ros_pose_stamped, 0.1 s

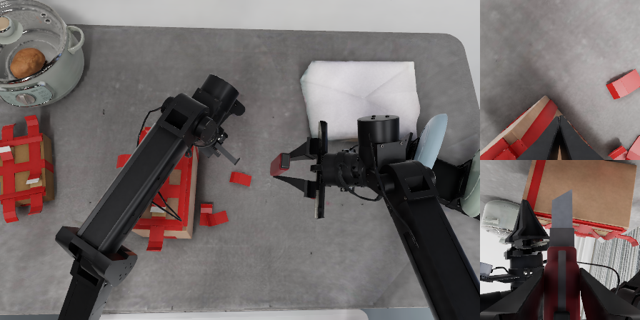R 342 -109 250, 17 85 -50, -98 8 -19, 28. L 441 27 147, 25 -8 -96, -68 -73 -11, 0. Camera 147 2 880, 32 -5 -95, -2 -100 5
right_pose: {position: {x: 0.3416, y: -0.1089, z: 0.2501}, orientation: {x: -0.621, y: 0.605, z: 0.270, w: 0.418}}
right_gripper: {position: 0.0279}
left_pose: {position: {x: 0.4406, y: 0.0275, z: 0.1473}, orientation: {x: -0.919, y: 0.371, z: -0.133, w: 0.008}}
left_gripper: {position: 0.0000}

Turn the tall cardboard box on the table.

right_pose: {position: {x: 0.3417, y: -0.1089, z: 0.2503}, orientation: {x: -0.621, y: 0.605, z: 0.270, w: 0.419}}
right_gripper: {position: 0.0000}
left_pose: {position: {x: 0.4424, y: 0.0402, z: 0.1297}, orientation: {x: -0.923, y: 0.370, z: -0.107, w: 0.022}}
